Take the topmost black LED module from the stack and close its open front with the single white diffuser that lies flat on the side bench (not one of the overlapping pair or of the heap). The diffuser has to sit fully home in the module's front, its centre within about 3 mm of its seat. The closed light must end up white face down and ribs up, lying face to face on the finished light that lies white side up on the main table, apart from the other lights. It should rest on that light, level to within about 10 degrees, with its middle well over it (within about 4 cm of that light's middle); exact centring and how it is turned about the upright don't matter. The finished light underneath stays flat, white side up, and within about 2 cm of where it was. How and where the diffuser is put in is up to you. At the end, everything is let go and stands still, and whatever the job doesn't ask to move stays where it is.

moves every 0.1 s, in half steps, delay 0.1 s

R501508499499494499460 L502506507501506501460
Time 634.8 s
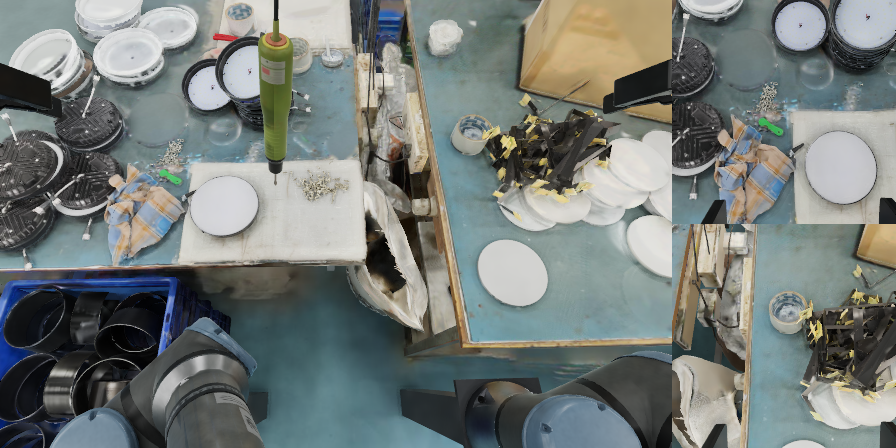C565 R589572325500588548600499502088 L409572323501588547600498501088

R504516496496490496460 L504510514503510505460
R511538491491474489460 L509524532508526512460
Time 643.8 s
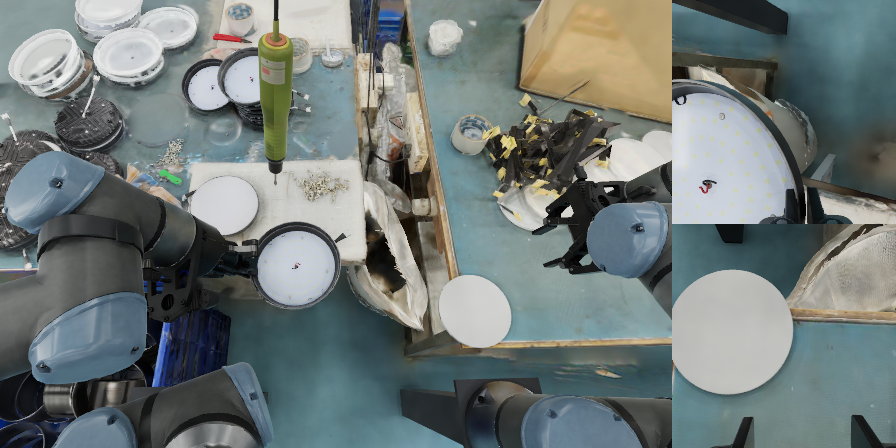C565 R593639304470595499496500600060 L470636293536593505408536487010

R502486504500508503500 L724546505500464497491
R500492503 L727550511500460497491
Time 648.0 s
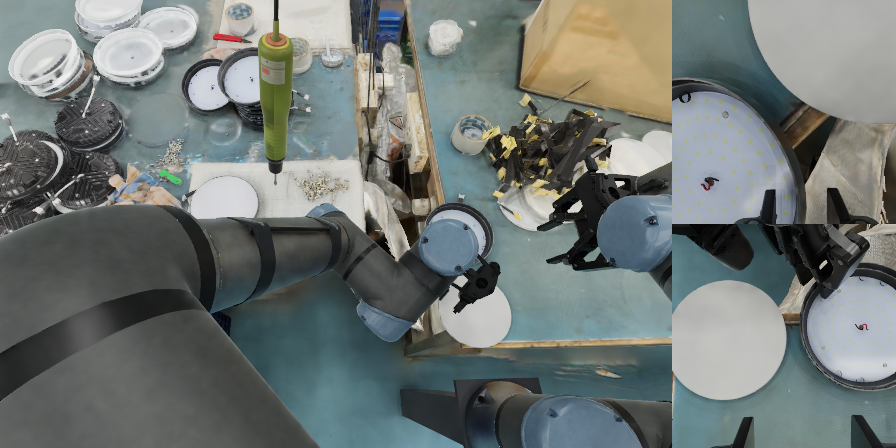C565 R593637304469595500500500600060 L556673312526593527435537434034

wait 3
L497490497
L496484496
L491470489501502499500
L486458482504502496500
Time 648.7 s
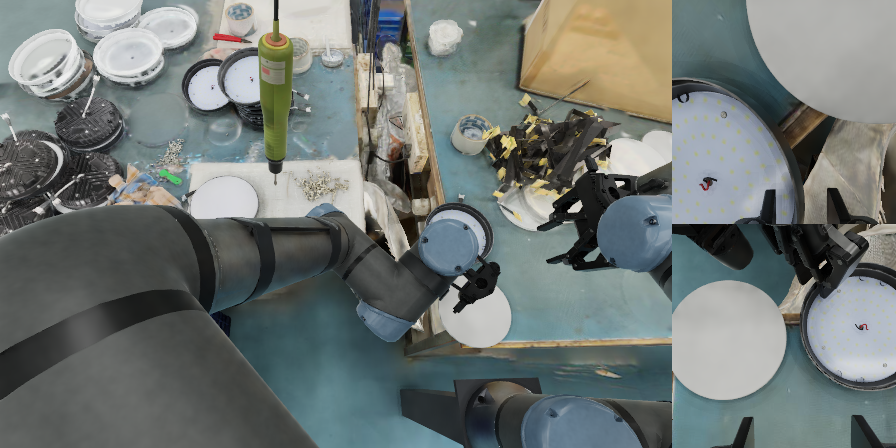C565 R593637304469595500500500600060 L556672311526593526435537434034

L481450467509504490508
L478446453513506482508
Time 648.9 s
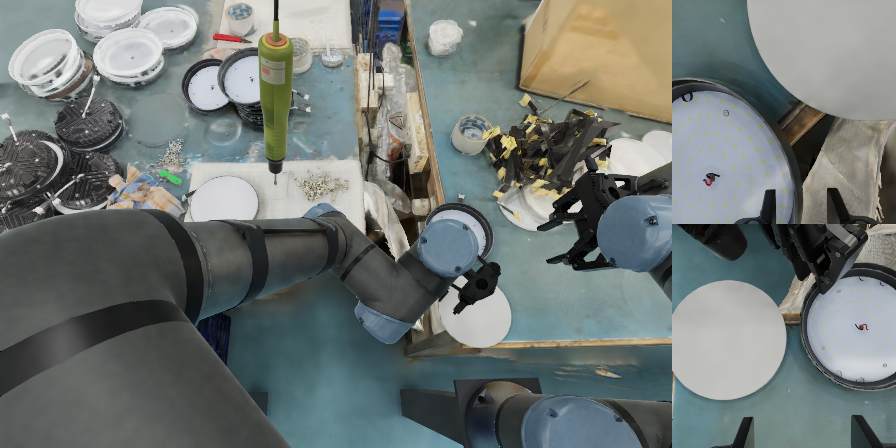C565 R593637304469595500500500600060 L555669310527592527435538435034

L475452438521510473508
L476462428528514466508
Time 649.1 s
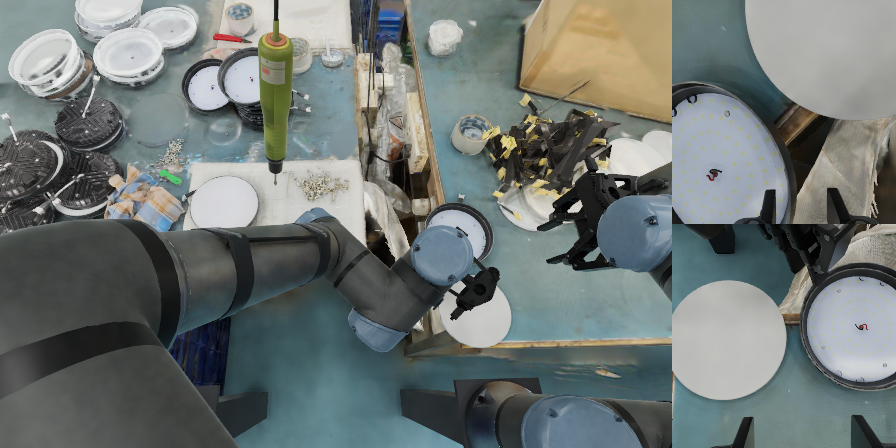C565 R593637304469595500500500600060 L553666307531590530436543437040

L476474416535516459500
L475482408539520454500
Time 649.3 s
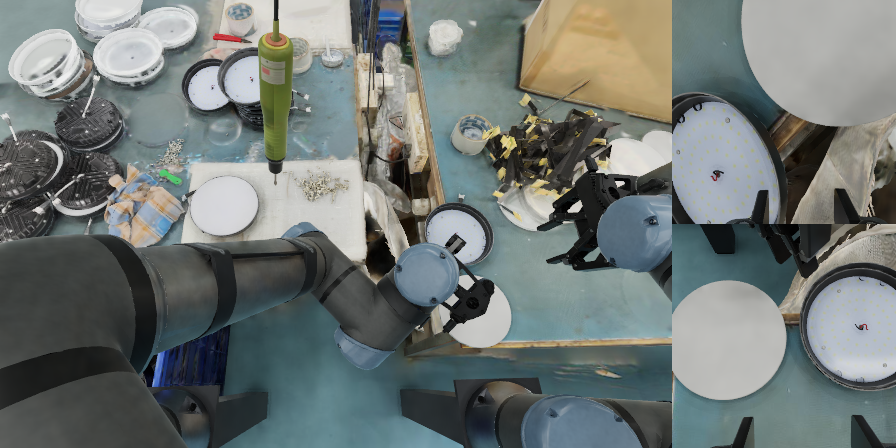C565 R593637304469595500500500600060 L552664303539586534437551441042

L474486404540520450500
L472490402540520450500
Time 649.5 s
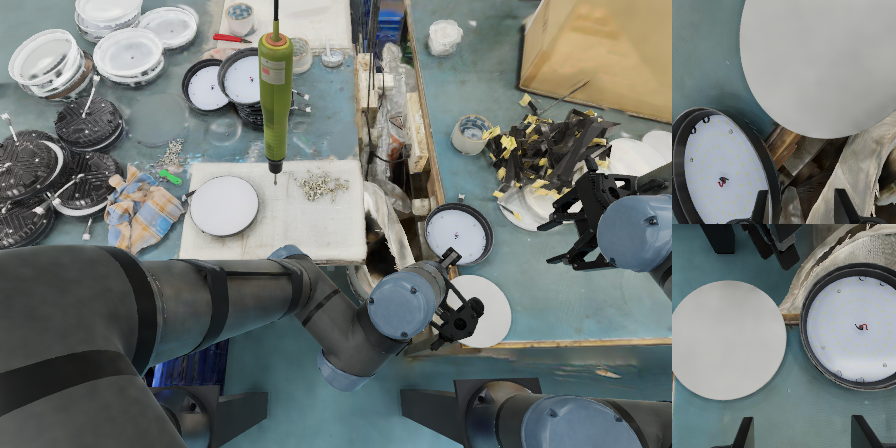C565 R593637304469595500500500600060 L551664298548578539441562449042

L475496402542520447500
L479502403544520445500
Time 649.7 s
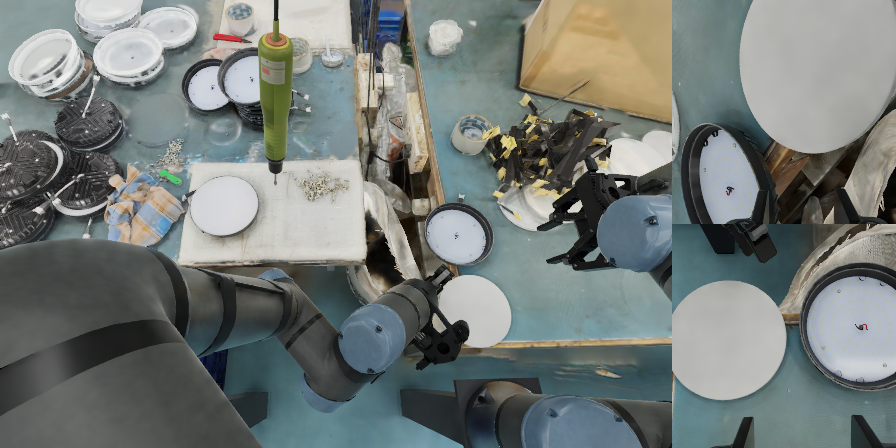C565 R593637304469595500500500600060 L549664292558569543446572457042

L487514410545518441500
L493524415546518437500
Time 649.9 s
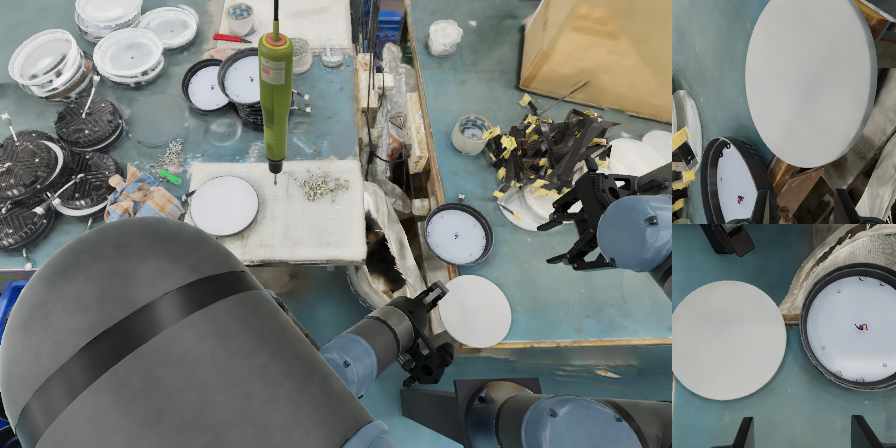C565 R593637304469595500500500600060 L549664287567558546453581465042

L501540421546518431500
L507554423548518425500
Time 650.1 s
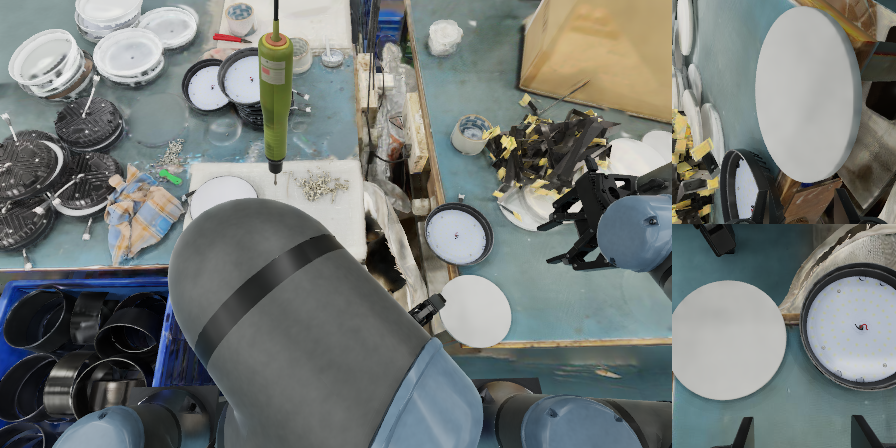C565 R593637304469595500500500600060 L549665283574546549462589474042

L511558431546516428500
L509560436542514433500
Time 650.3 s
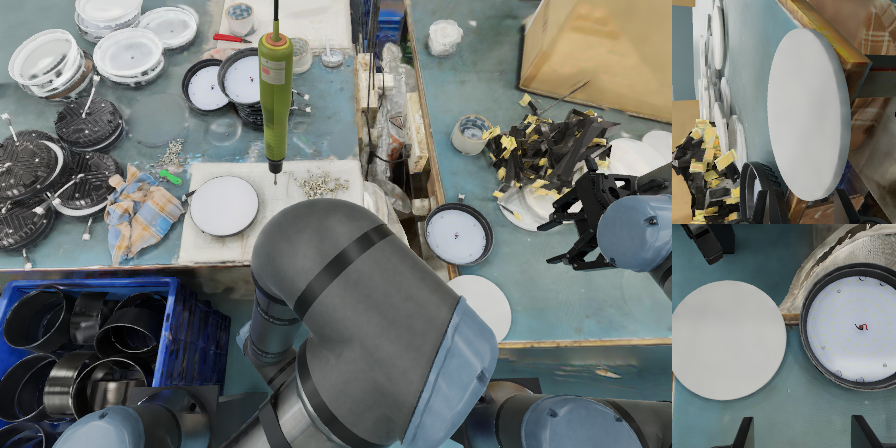C565 R593637304469595500500500600060 L550668279582529549475596484042

L504550447533510446500
L504540460525508460500
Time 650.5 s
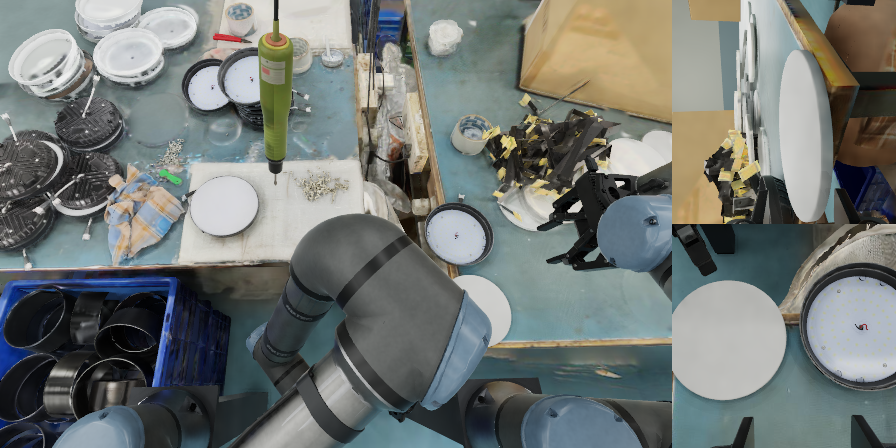C565 R593637304469595500500500600060 L551672276586513549489599493042

L501526474516506474500
L501516484509504484500
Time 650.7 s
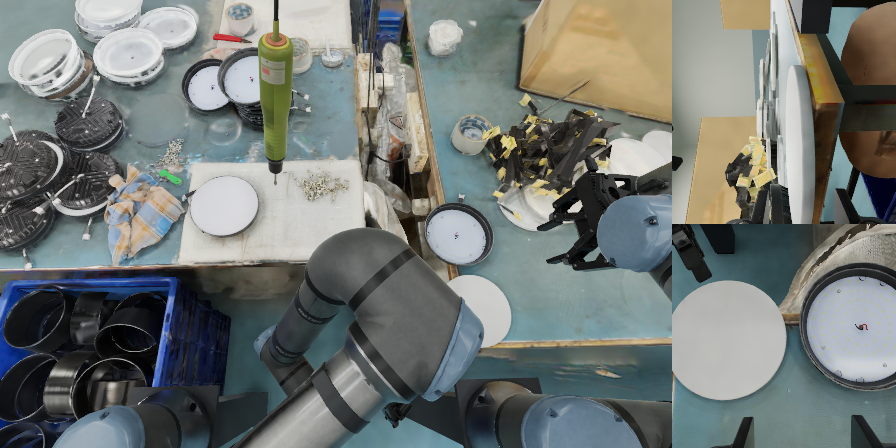C565 R593637304469595500500500600060 L551674274588504548496600498042

L501508490505502491500
L500504494
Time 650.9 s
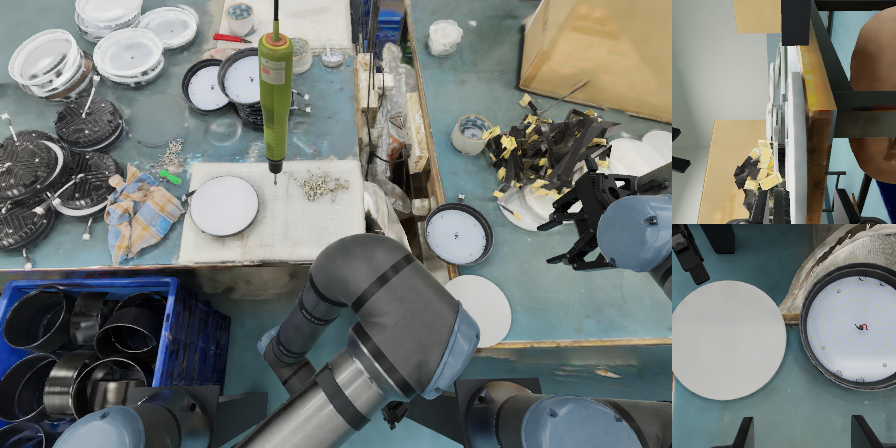C565 R593637304469595500500500600060 L551675273588501548499600499042

hold
hold
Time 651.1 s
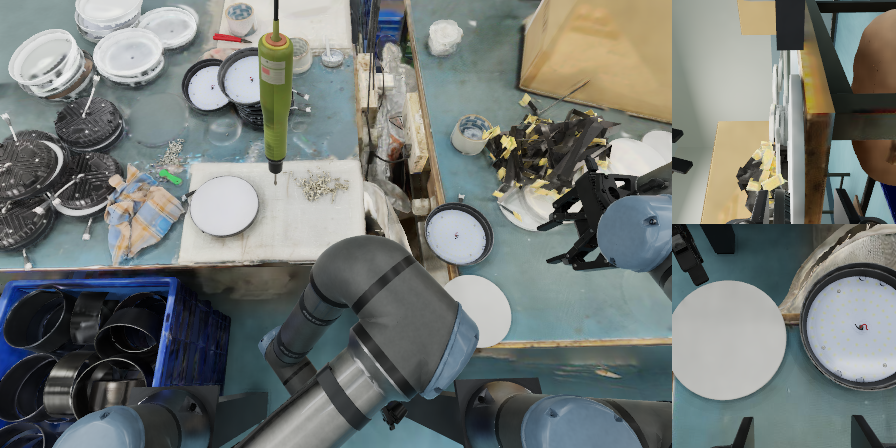C565 R593637304469595500500500600060 L551675272588500547500600500042

hold
hold
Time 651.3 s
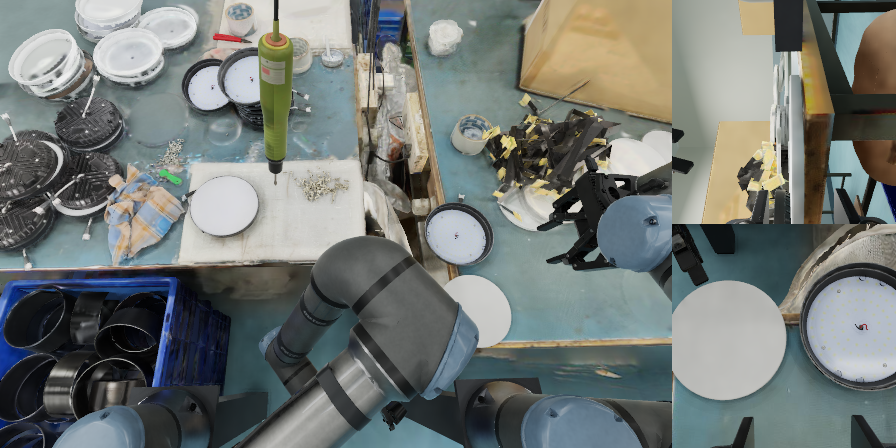C565 R593637304469595500500500600060 L551675272588500547500600500042

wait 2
L510500507
L521500513
L535500521
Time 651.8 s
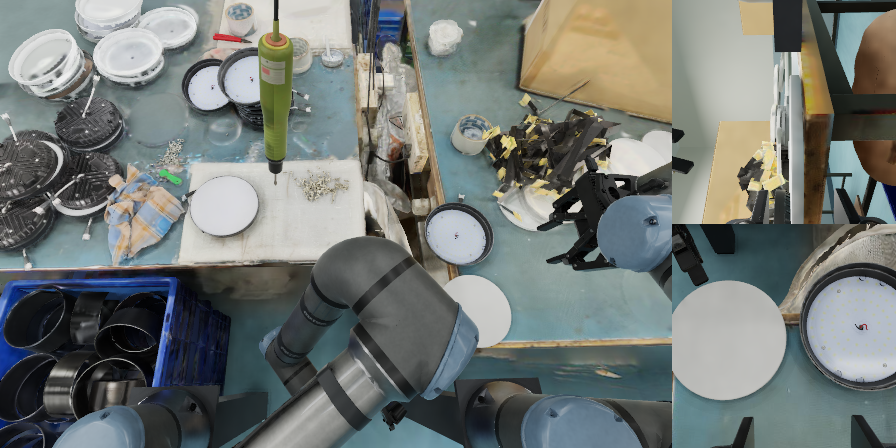C565 R593637304469595500500500600060 L551676273588500547500600500042

L545496527
L545496525
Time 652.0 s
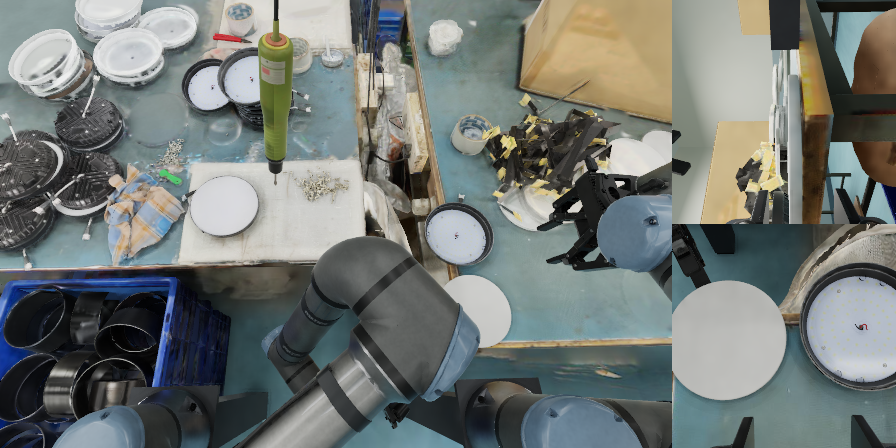C565 R593637304469595500500500600060 L554676274588500547500600500042

L541496523
L529496515500500500460
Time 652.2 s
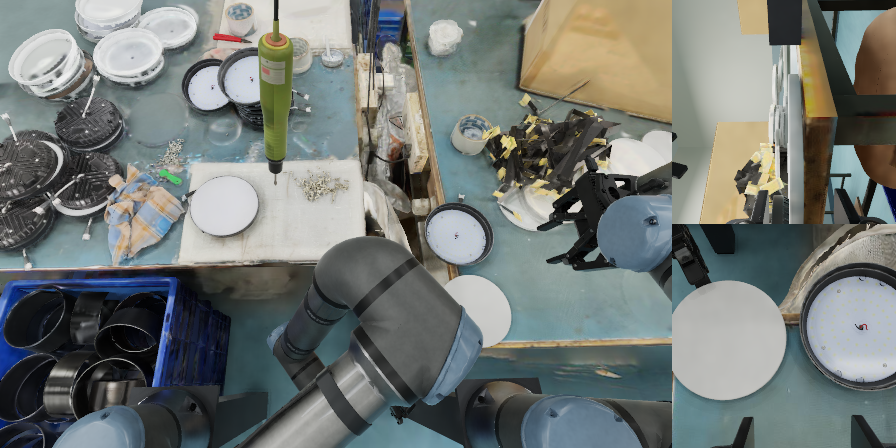C565 R593637304469595500500500600060 L556676275588500547500600500042

L519498509500500500460
L512498505500500500460
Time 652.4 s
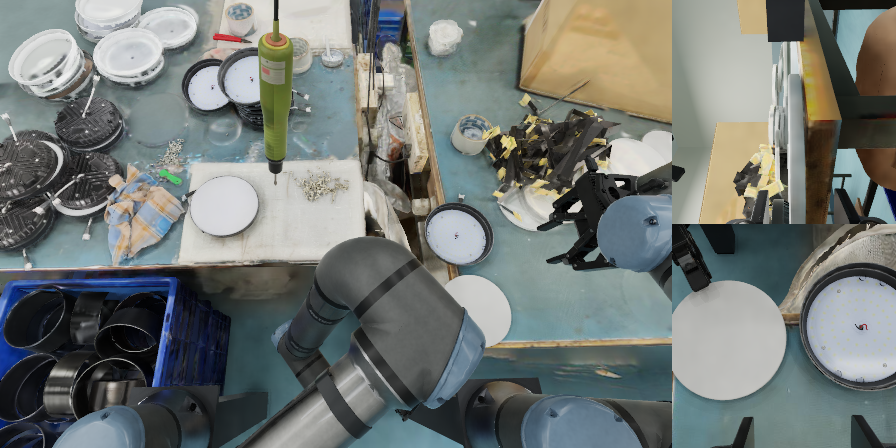C565 R593637304469595500500500600060 L558676276588500547500600500042

L506498503
L503498503500500500471
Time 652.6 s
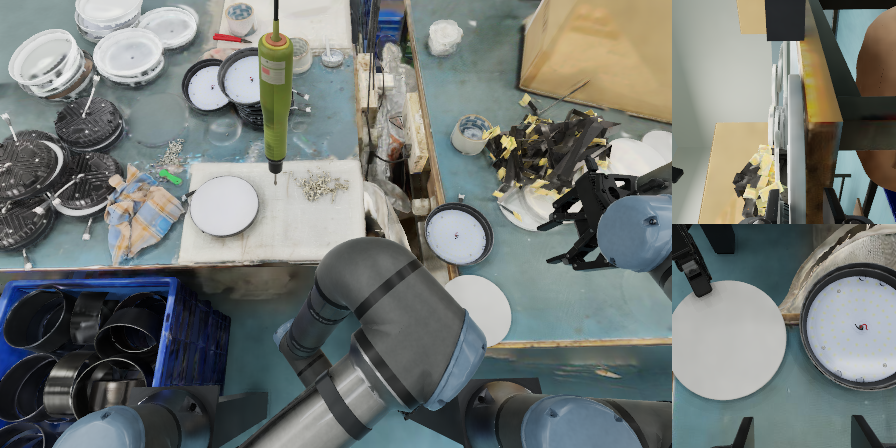C565 R593637304469595500500500600060 L559676276588500547500600500014

L501496501500500500486
L501498501500500500490
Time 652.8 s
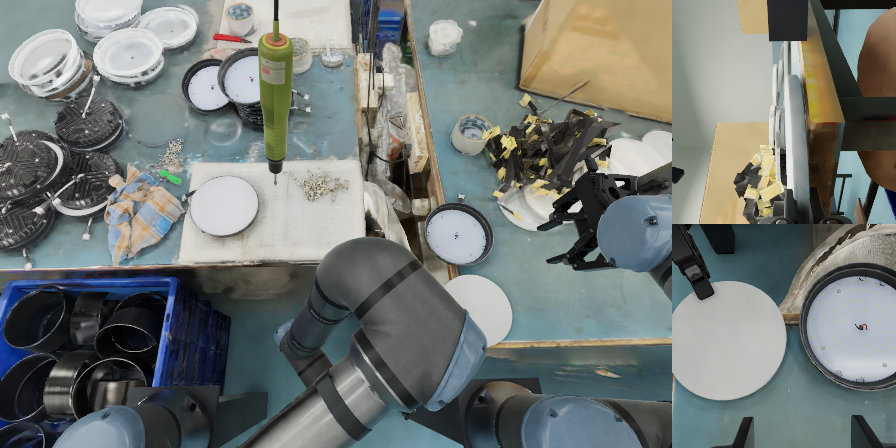C565 R593637304469595500500500600060 L559675276588500547500600500010

L501500501500500500490
L500500500500500500490
L500500500
L500490500
L500482500
L499456504
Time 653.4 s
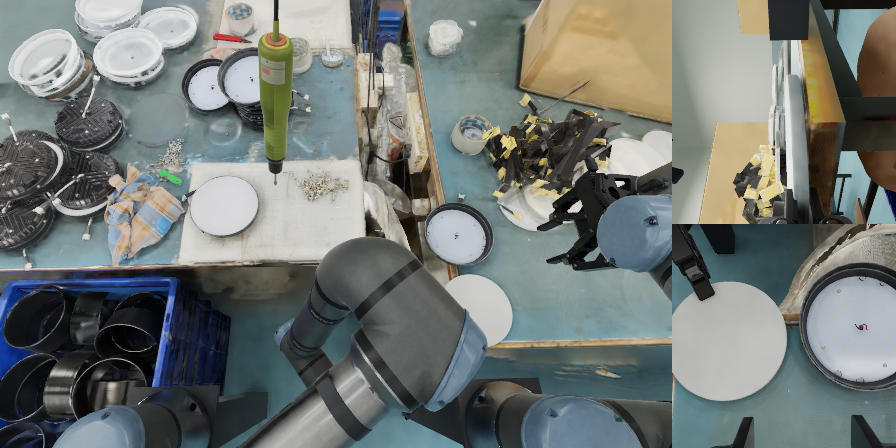C565 R593637304469595500500500600060 L559675277588500547500600500010

L498432509499498501490
L496416531495492506490
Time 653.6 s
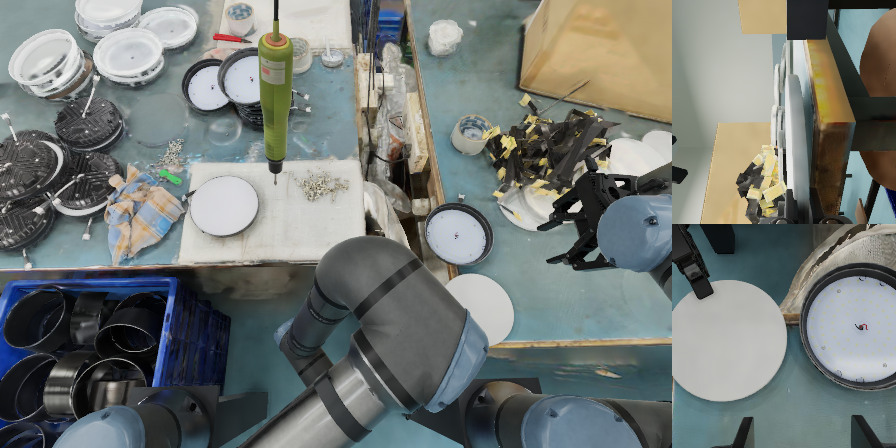C565 R593637304469595500500500600060 L559672277588500548500600500010

L493406553493486510490
L488412594488476516490
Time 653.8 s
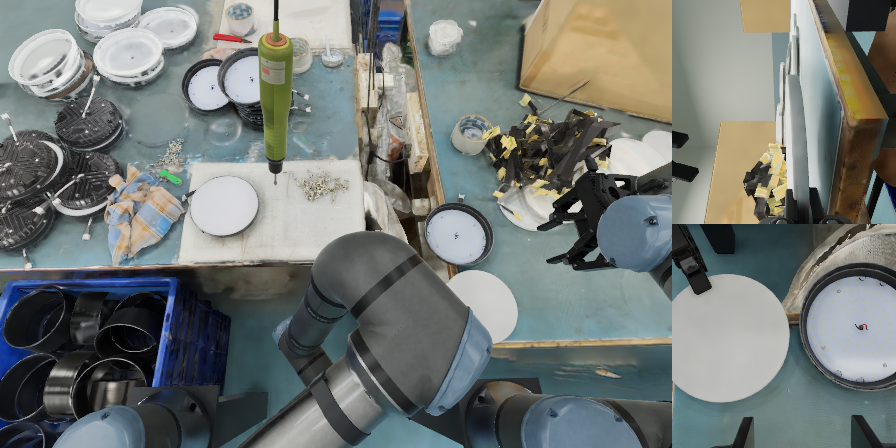C565 R593637304469595500500500600060 L559667279587502549499600499010

L484422625483468522491
L481436650482464526491
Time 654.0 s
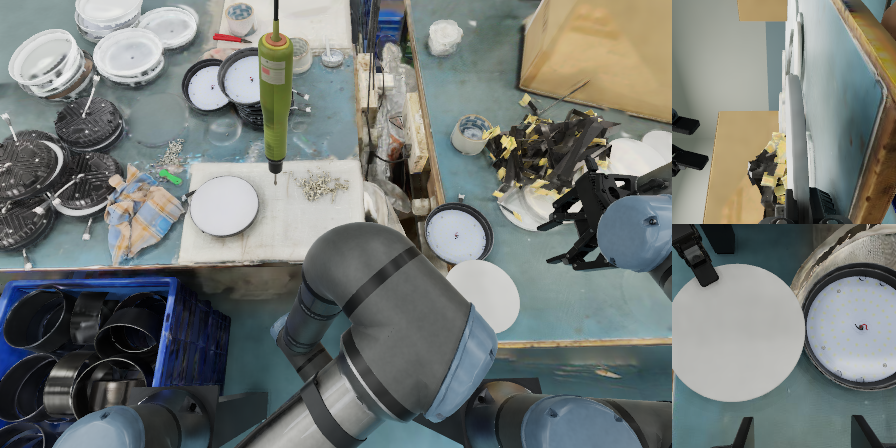C565 R593637304469595500500500600060 L558661285584506553495600496010

L480448665479460529490
L486464657482464526491
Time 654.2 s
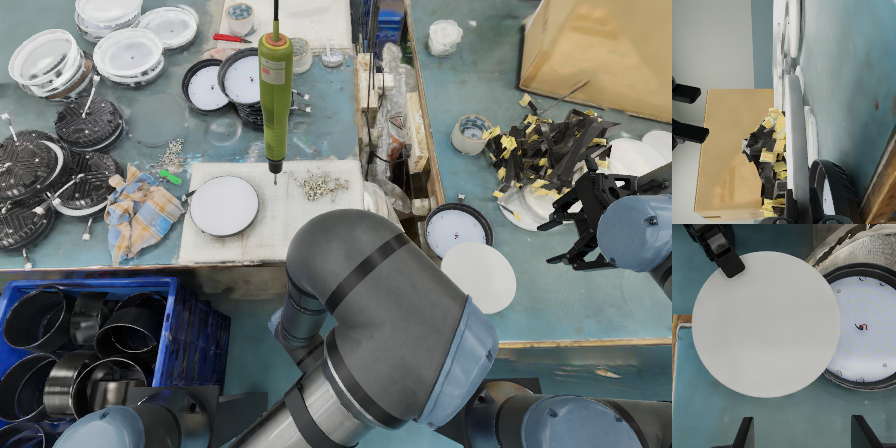C565 R593637304469595500500500600060 L557658294579513559490599491010

L492478643481468524491
L499490609488476516491
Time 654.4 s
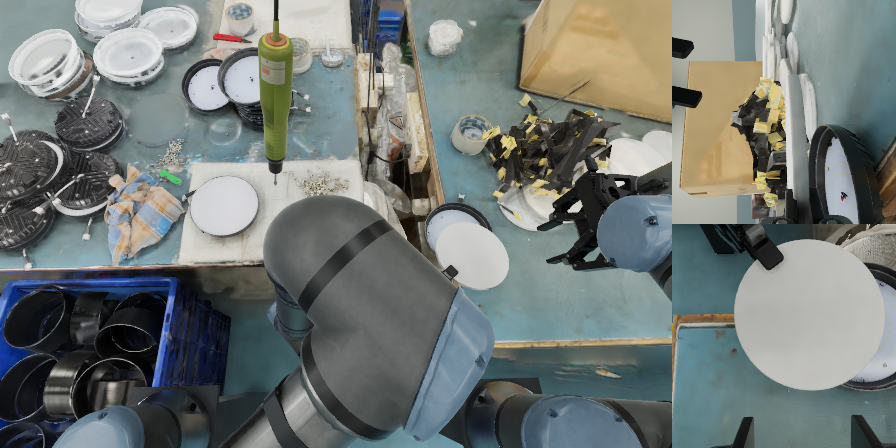C565 R593637304469595500500500600060 L557656304574520564485598486010

L506500578491484510491
L505502548495490506491
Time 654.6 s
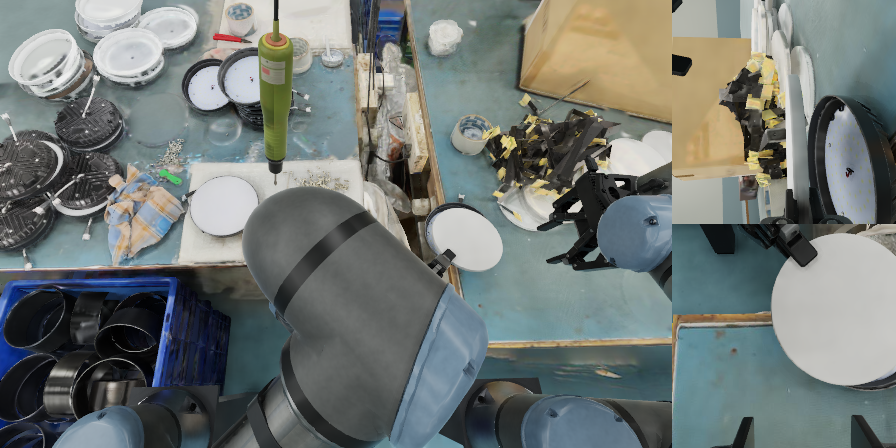C565 R593637304469595500500500600060 L557655310570524567483597483009

L503504527497494503491
L501502514
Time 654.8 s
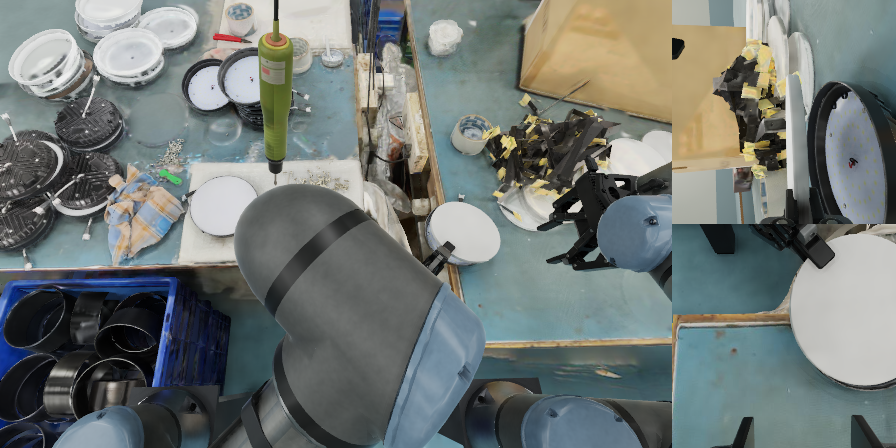C565 R593637304469595500500500600060 L557656312568526568482597482009

L500500508
L500500503
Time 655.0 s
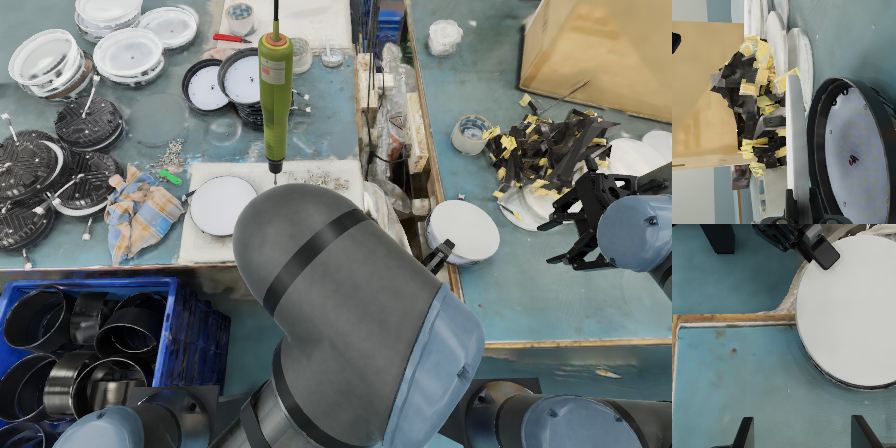C565 R593637304469595500500500600060 L557656313568526569482597481009

hold
hold
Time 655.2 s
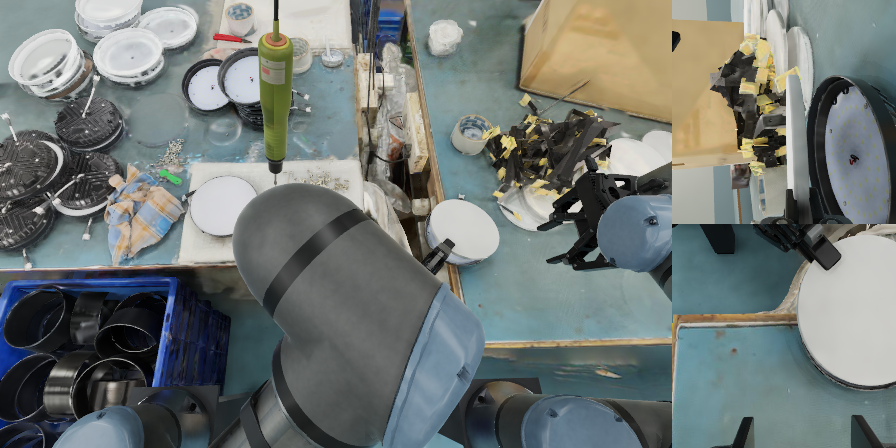C565 R593637304469595500500500600060 L557656313568526569482597481009

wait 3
L500506500
L501510501
L501524501
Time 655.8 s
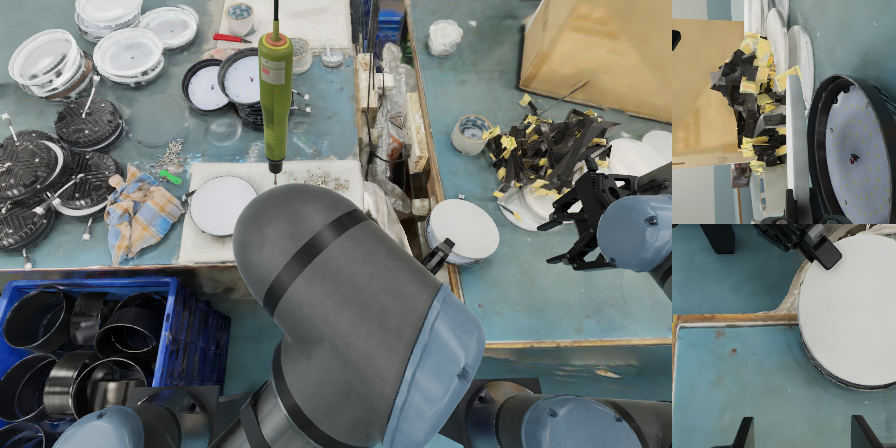C565 R593637304469595500500500600060 L557656313568526569482597481009

L501538501
L501542501
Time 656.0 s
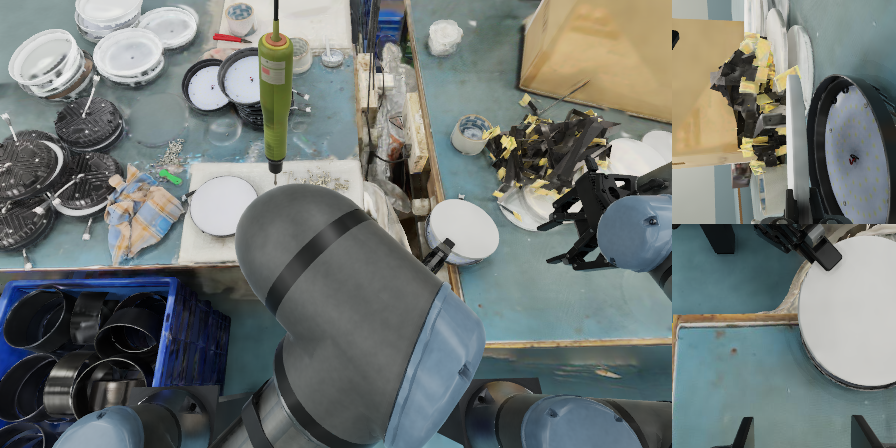C565 R593637304469595500500500600060 L557657313568526569482597481009

L503542503
L504536504
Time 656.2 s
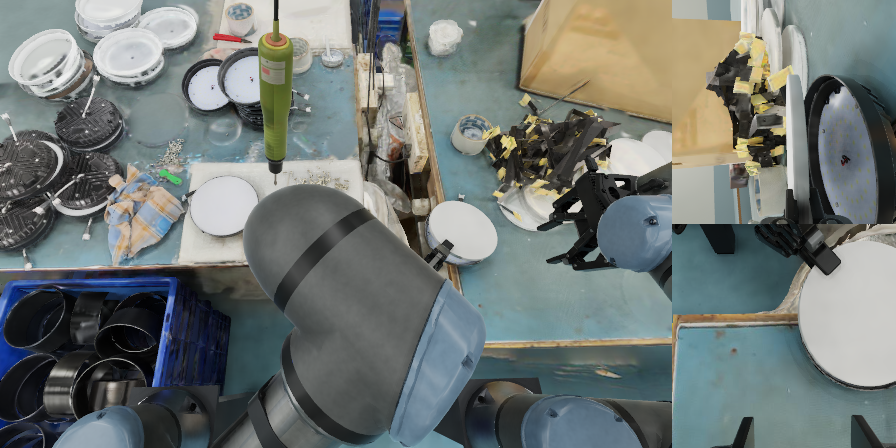C565 R593637304469595500500500600060 L558659314568526569482597481009

L506528505501502499491
L509522508504502496491
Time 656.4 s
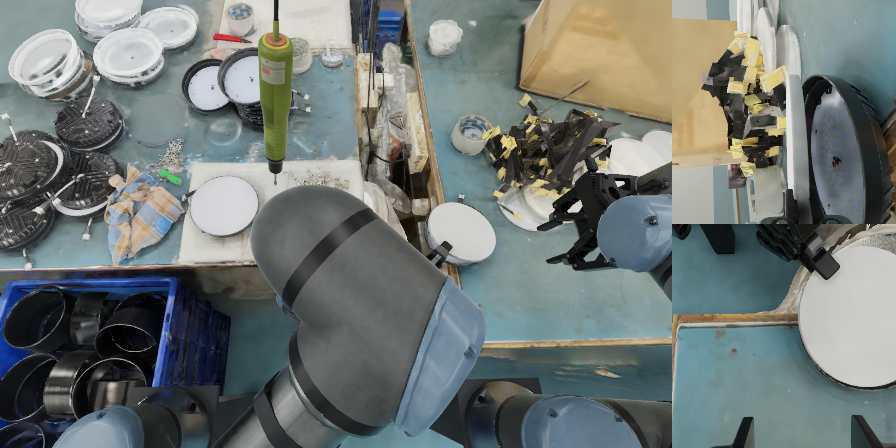C565 R593637304469595500500500600060 L558661314568526569482597482009

L511520512505500494491
L511516512507500495491
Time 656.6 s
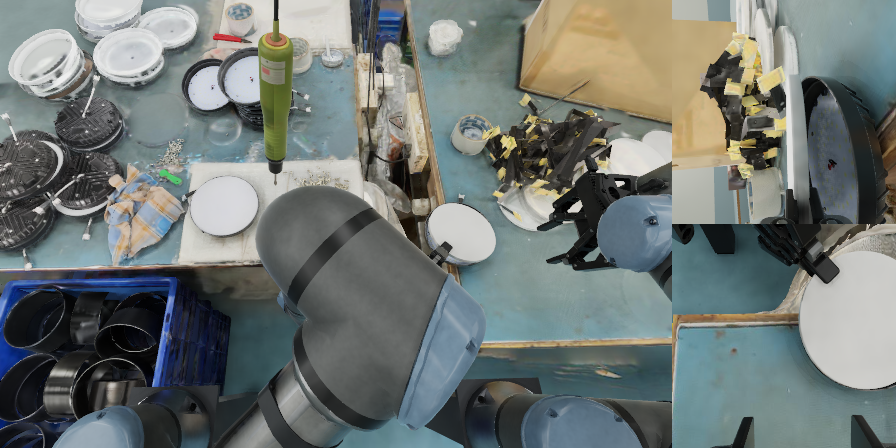C565 R593637304469595500500500600060 L558662314568524569483597482009

L509514511505500497491
L506510508
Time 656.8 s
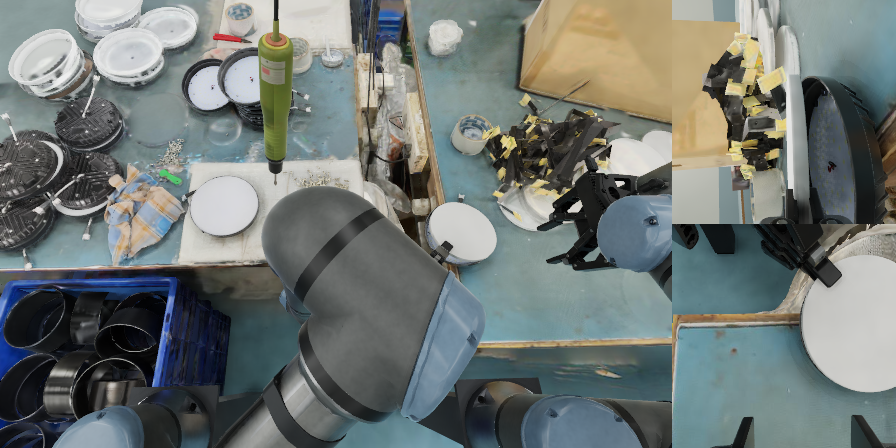C565 R593637304469595500500500600060 L559663315569522569484597484009

L503508505
R492506509498504496500 L500506503501500499514
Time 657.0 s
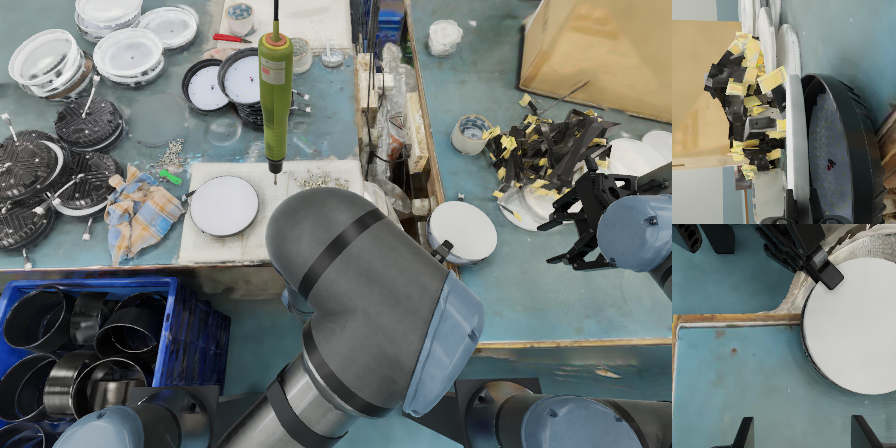C565 R593637304469595500500500600060 L560663316569522569485598485009

R484514518498508493500 L499506501500500500511
R456536549496522480460 L496504496500500500511
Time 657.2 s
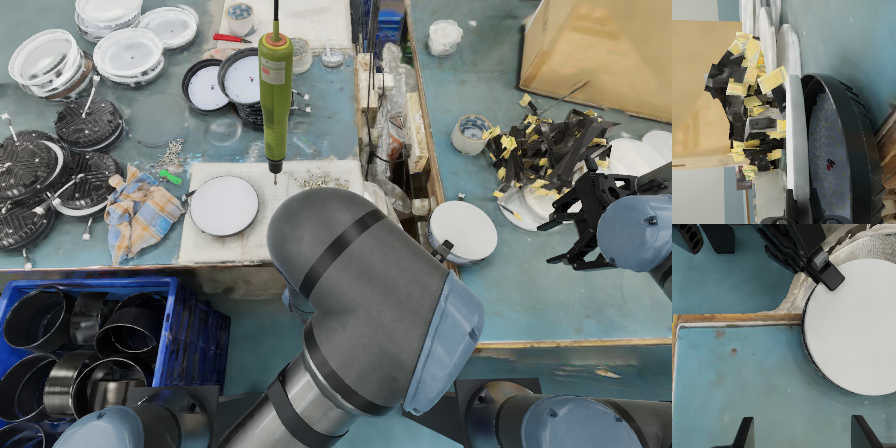C565 R592638305470595500500500600060 L560664316569521569485598485009

R432558576494534468460 L491504492500500500511
R410580600494546459460 L482502481500500500505
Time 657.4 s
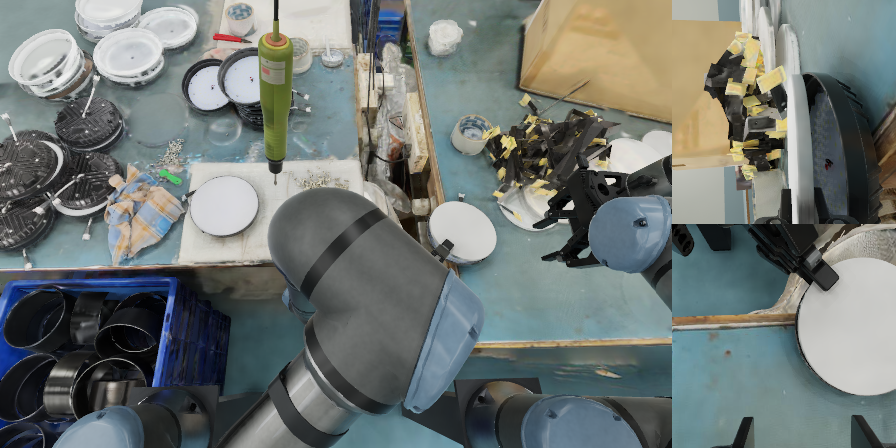C565 R590640308474597500505501600059 L559664316569521569485598485021

R396594613492552452490 L472500472
R402602606493550456460 L467506468503500497536
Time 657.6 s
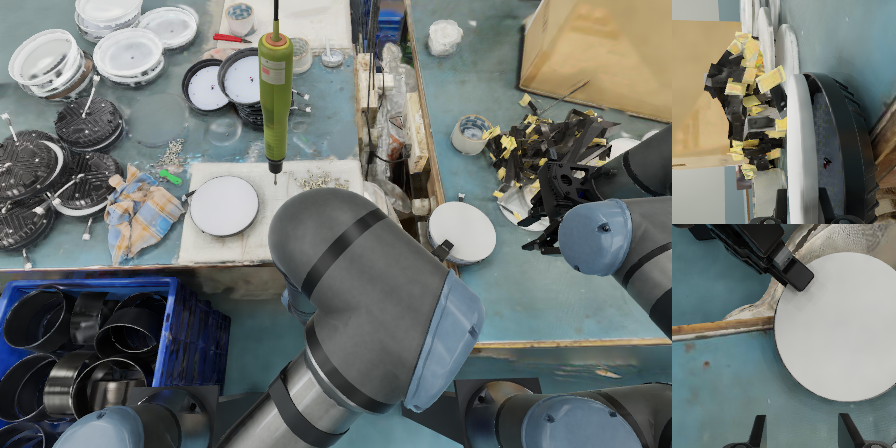C565 R585645314483599500515502599031 L558664315569521569485598485020

R413606591497544462469 L464514468507500493536
R437602564497532473480 L467532473515500484536
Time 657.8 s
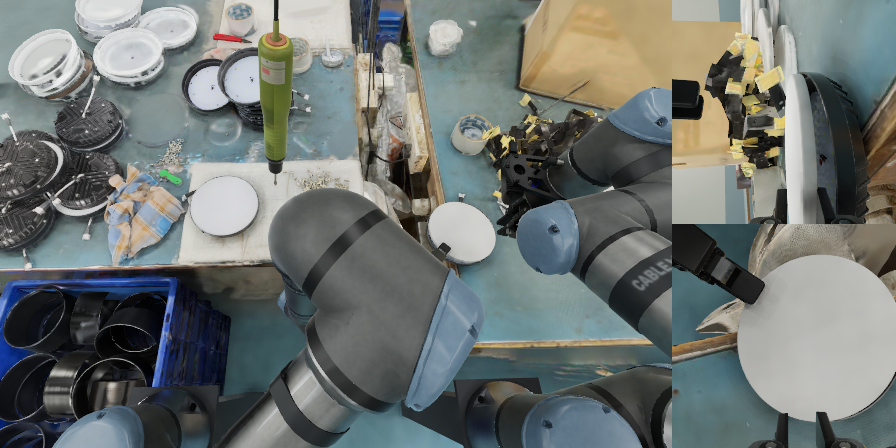C565 R579651320492600500525502597020 L556665313569520570486598486020

R458600543499520483480 L472548480524500476536
R476582524501512490493 L478550488526500475523
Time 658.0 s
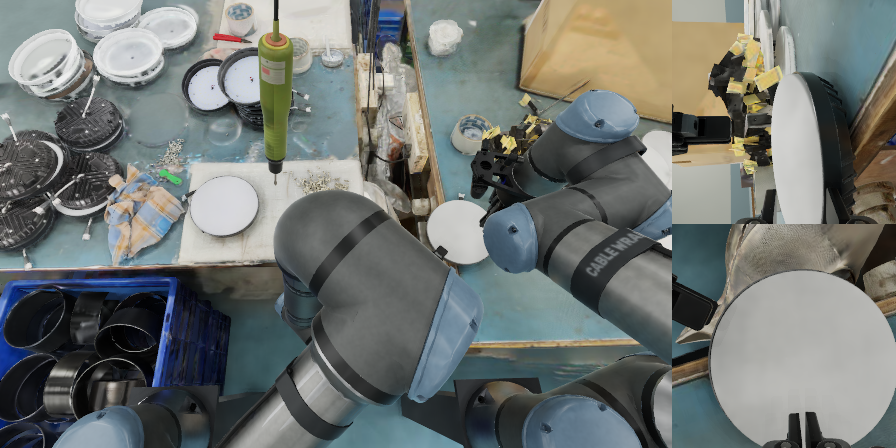C565 R575657325498600500531501595000 L554667311570515570489599489048

R488566511500506494500 L483548492526500475507
R493544505 L488536495519500482500
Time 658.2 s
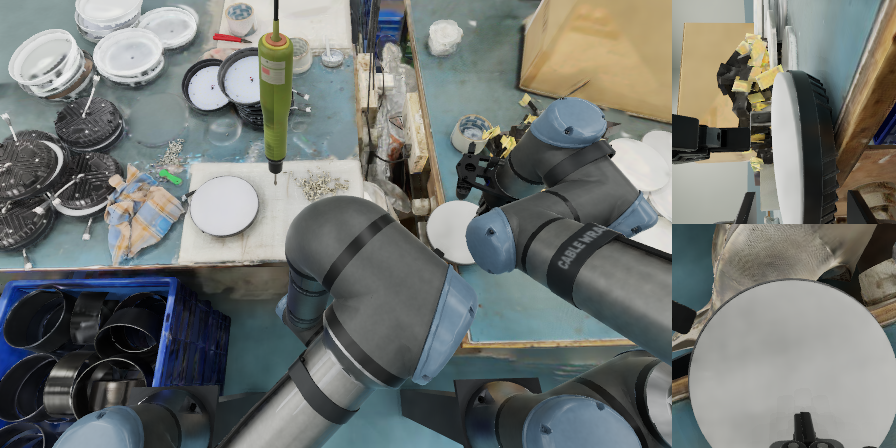C565 R574662326499600500533500594000 L553670311570507571495600495056

R497526500 L491522498511500488500
R499514499 L496512499505500494500
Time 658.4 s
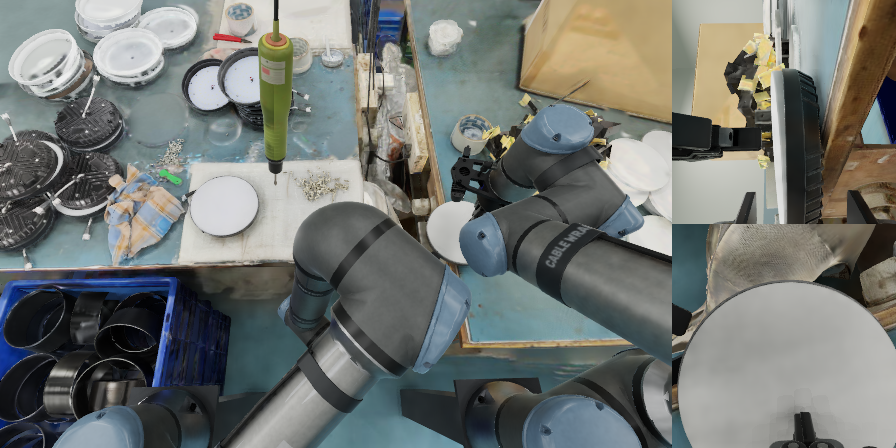C565 R573665326500600500533500594000 L553672310570502571499600499056

R500508500 L497506500
R500504500
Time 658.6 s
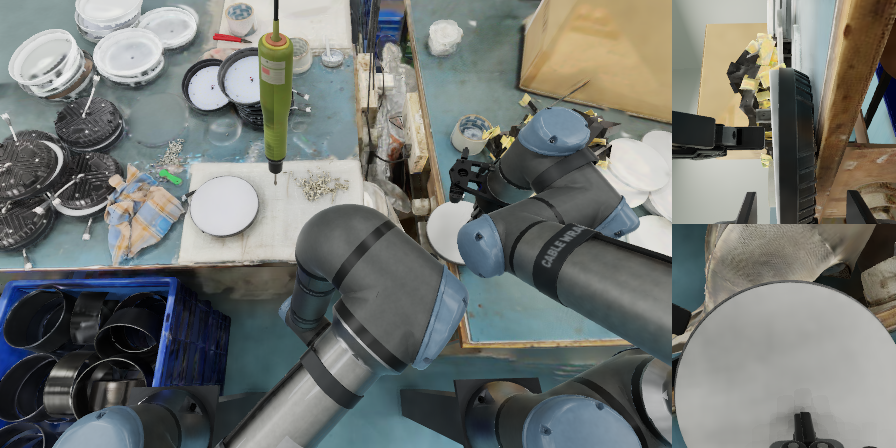C565 R573665326500600500534500594000 L552673310570501571500600500056

hold
hold
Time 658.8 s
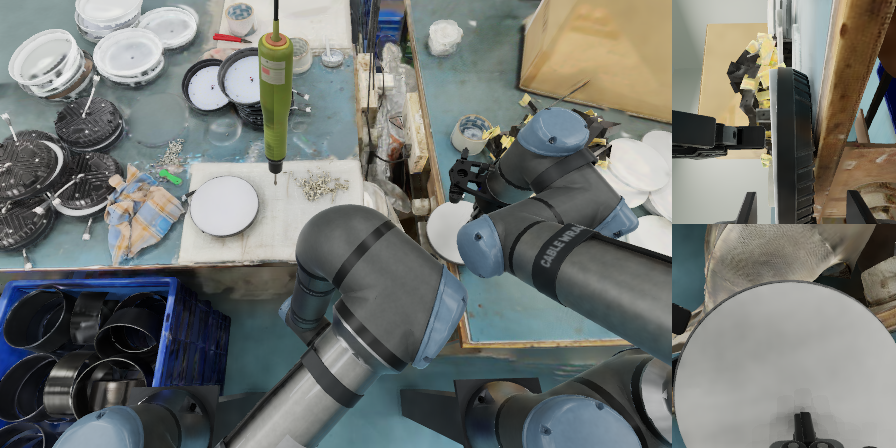C565 R573665326500600500534500594000 L552673310570500571500600500056

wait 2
R500502500
R500504500
R500506500
R500506500
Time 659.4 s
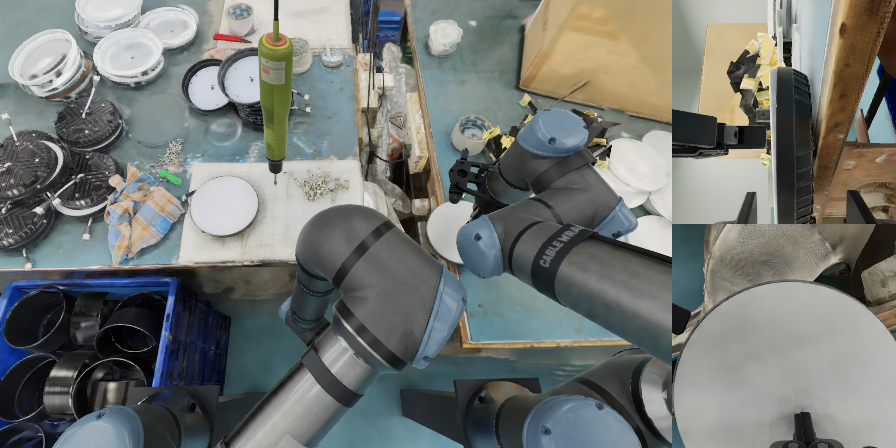C565 R573666326500600500534500594000 L552673310570501571500600500056

R500506500
R500506500
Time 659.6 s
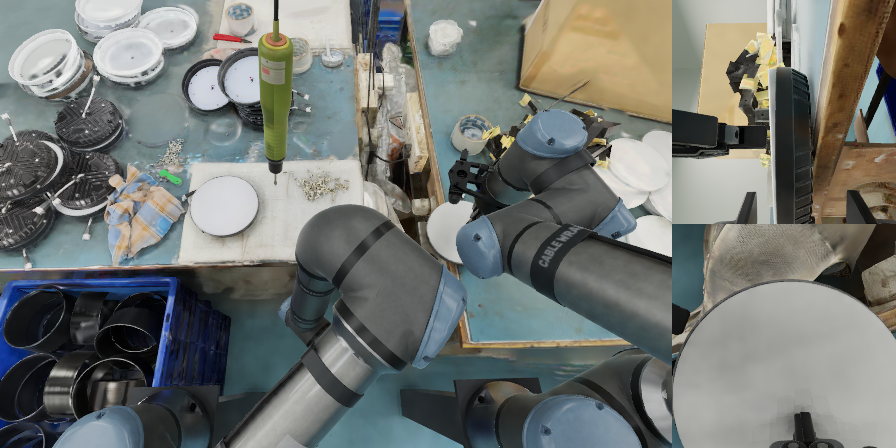C565 R573666326500600500534500594000 L552673310570501571500600499056

R500506500
R500508500
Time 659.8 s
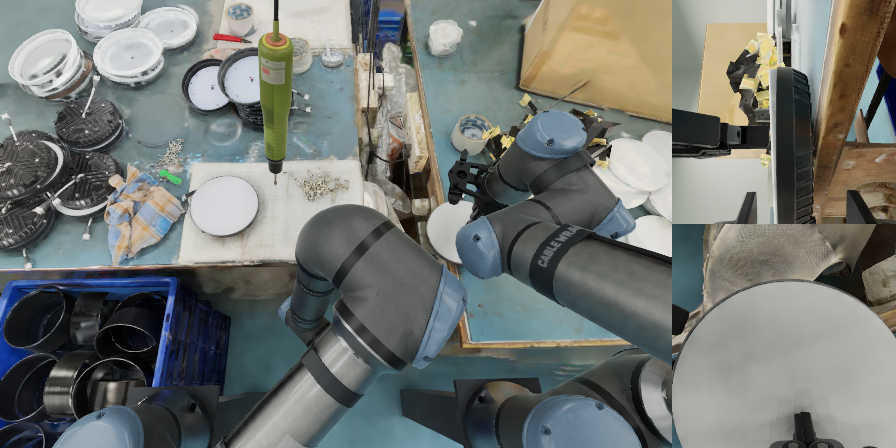C565 R573667326500600500534500594000 L552673310570501571500600499056

R500508500
R500508500
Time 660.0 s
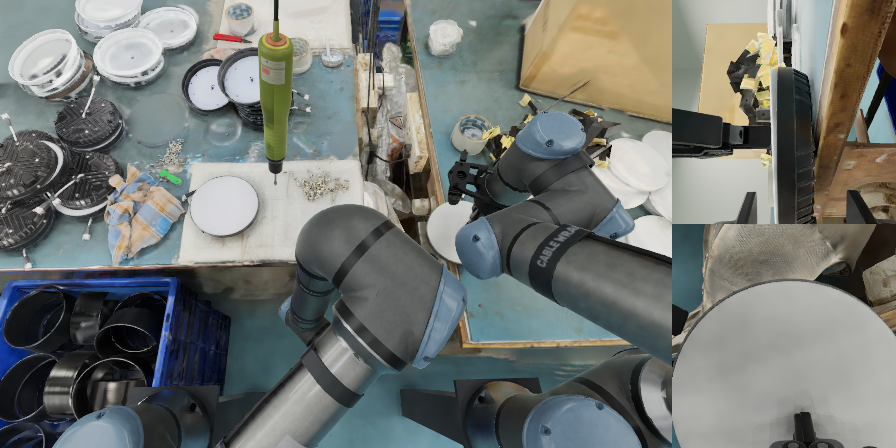C565 R573667326500600500534500594000 L552673310570501571500600500056

R500508500
R500506500
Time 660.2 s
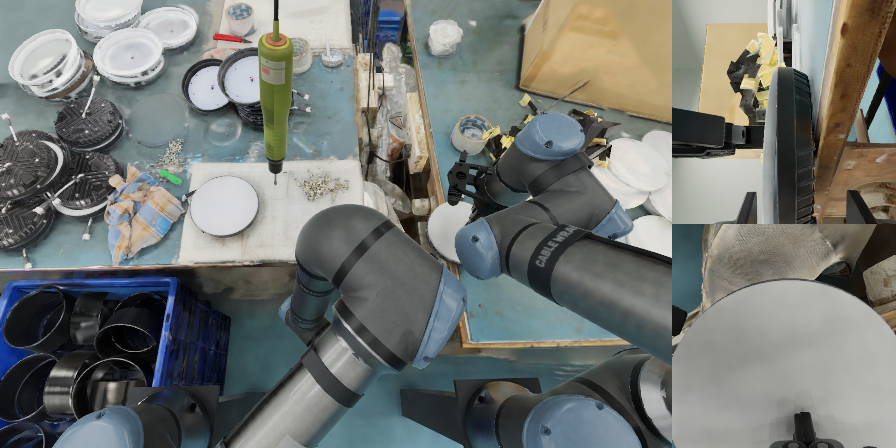C565 R573668326500600500534500594000 L552673310570501571500600500056

R500506500
R500506500
